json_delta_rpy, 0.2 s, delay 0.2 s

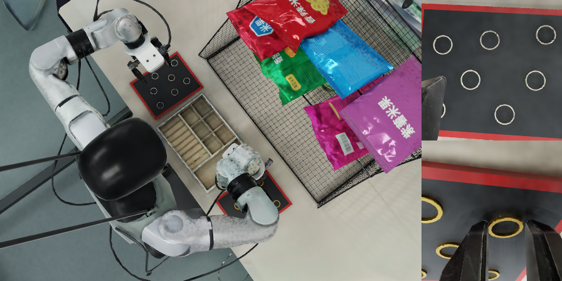R 251 -157 18, 10 -34 -93, 99 16 5, 18. L 207 218 92, 5 -55 -84, -100 -3 -3, 67. Camera 74 -173 1220, 12 15 -98, 79 -61 0

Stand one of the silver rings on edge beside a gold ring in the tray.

{"right": {"position": {"x": -9.1, "y": 19.6, "z": 10.3}, "rotation": {"roll": 8.4, "pitch": 0.9, "yaw": -0.7}, "grip": 0.16}, "left": {"position": {"x": 14.7, "y": 5.0, "z": -11.3}, "rotation": {"roll": 5.9, "pitch": -0.9, "yaw": -3.4}, "grip": 0.45}}
